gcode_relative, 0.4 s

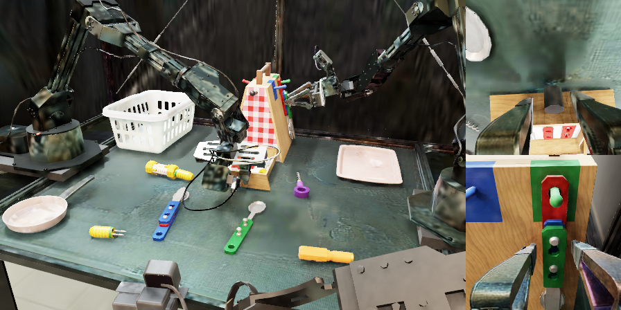R 351 -59 135, -8 97 -25, 100 8 1, 34. L 16 -8 33, 37 2 -93, -6 100 -1, 35. Camera -727 -251 432, 87 29 -40, 32 -95 0

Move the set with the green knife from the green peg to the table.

T1 G91 G1 X0.8 Y-0.3 Z-0.2 A0.3 B-0.2 C0.1 S0.0
T2 G91 G1 X-5.6 Y0.5 Z11.6 A0.1 B-0.1 C-0.3 S36.0
